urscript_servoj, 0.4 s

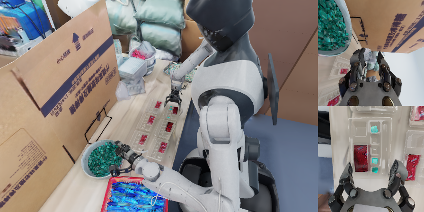R joints -28 -19 -11 -97 -69 -36 -2, 273 -236 7, -1 58 -82, 100 7 4, 108. L joints 103 -50 -80 -103 -34 -13 -9, 438 258 187, 90 -42 -9, 8 -4 100, 33. Camera 75 693 1027, 21 -66 -72, -95 -30 -1
servoj([-0.4955, -0.3349, -0.1853, -1.6982, -1.2120, -0.6286, -0.0405]) # right
rq_move(26) # right
servoj([1.7928, -0.8642, -1.3982, -1.8039, -0.5906, -0.2342, -0.1520]) # left
rq_move(185) # left

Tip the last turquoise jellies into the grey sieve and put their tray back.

servoj([-0.4839, -0.3148, -0.1792, -1.7277, -1.1989, -0.6419, -0.0221]) # right
rq_move(31) # right
rq_move(183) # left
